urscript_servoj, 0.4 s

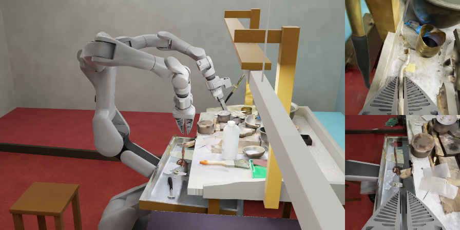R joints 60 -67 -156 -118 53 -26 50, 430 -196 281, 4 42 -91, 100 -10 0, 13. L joints -15 53 113 -91 -147 27 55, 652 264 217, 41 8 -91, 21 -98 1, 12. Camera 515 -1769 938, -9 94 -34, 100 9 0
servoj([1.0516, -1.1718, -2.7169, -2.0667, 0.9305, -0.4527, 0.8641]) # right
rq_move(227) # right
servoj([-0.2699, 0.9174, 1.9717, -1.5965, -2.5581, 0.4763, 0.9626]) # left
rq_move(229) # left

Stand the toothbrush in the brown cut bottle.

rq_move(223) # right
servoj([-0.2795, 0.9239, 1.9711, -1.6052, -2.5627, 0.4797, 0.9689]) # left
rq_move(255) # left
